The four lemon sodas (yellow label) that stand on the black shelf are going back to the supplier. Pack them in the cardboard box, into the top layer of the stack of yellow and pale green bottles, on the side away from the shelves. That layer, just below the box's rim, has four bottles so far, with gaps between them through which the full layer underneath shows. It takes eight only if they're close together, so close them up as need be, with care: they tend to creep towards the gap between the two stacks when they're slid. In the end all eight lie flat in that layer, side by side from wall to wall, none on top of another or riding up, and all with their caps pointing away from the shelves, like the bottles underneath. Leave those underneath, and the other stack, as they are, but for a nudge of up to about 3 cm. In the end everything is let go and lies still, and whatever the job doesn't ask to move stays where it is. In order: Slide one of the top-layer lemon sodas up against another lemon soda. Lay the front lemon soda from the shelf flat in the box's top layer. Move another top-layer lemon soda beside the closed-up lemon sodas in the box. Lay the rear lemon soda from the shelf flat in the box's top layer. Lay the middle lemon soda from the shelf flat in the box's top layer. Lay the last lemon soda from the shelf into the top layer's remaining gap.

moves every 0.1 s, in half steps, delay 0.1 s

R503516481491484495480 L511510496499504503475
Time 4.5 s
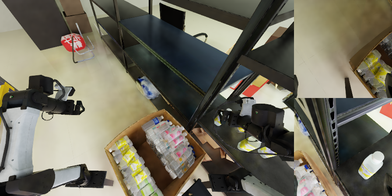C551 R602620325501556583600500498098 L408624330502589546600500494098

R509534464482470488480 L520520492499506507475
R524548443479460485490 L546538481496514510488
R534542428481456486500 L568546471496518510500
R543534425486460491500 L593560458492528512500
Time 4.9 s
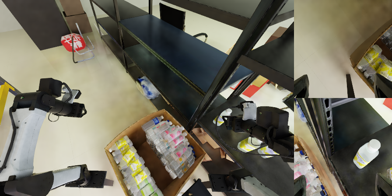C551 R608627319499566575600495505079 L413631329503591542599503487074

R543530429491464493500 L606572453487532512500
R542530438492472497500 L616584451483536511500
R538530444495474498500 L617590453481538512500
R540526454498480501500 L617590449483538511500
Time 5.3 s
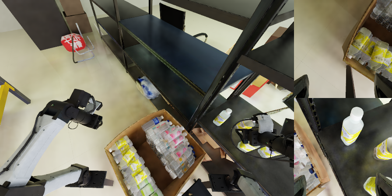C551 R623635304499575566600494507079 L437647319507595529591506459074

R544526459503484501500 L618594446480538510500
R549522467510492503500 L617596436480534508500
R555518471516496502500 L614594429480534508500
R559512476523502497500 L601588419479530506500
